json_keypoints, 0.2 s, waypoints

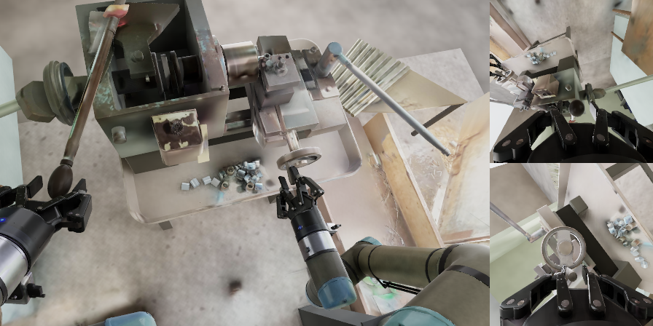R 495 -87 970, 96 -1 -28, -21 62 -76, 38. L 510 369 1227, 66 -23 -71, 33 94 0, 63. Camera 315 190 1795, 27 -20 -94, -26 -96 13
{"right": {"points": [379.2, -85.9, 1003.1, 500.6, -105.0, 991.8, 488.5, -69.2, 948.2]}, "left": {"points": [429.9, 396.6, 1312.5, 523.5, 407.5, 1227.4, 495.8, 329.5, 1227.2]}}

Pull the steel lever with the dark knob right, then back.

{"right": {"points": [380.0, -81.2, 990.2, 502.2, -94.7, 981.2, 488.3, -69.1, 932.4]}, "left": {"points": [430.0, 396.6, 1312.5, 523.5, 407.3, 1227.4, 496.0, 329.8, 1227.2]}}
